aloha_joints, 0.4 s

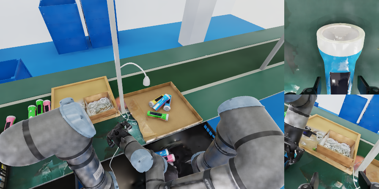R joints -2 -92 -139 8 41 14, 346 148 249, 76 47 -45, 62 -72 31, 66. L joints -61 -102 -122 -69 94 8, 369 379 32, -37 -13 -92, 34 -94 0, 60. Camera -98 24 962, 70 -4 -72, -4 -100 1
[-1.064, -1.775, -2.131, -1.202, 1.640, 0.141, 0.69, -0.027, -1.608, -2.421, 0.146, 0.724, 0.239, 0.76]

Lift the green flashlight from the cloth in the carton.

[-1.063, -1.714, -2.090, -1.300, 1.640, 0.142, 0.69, -0.027, -1.608, -2.421, 0.146, 0.724, 0.239, 0.75]
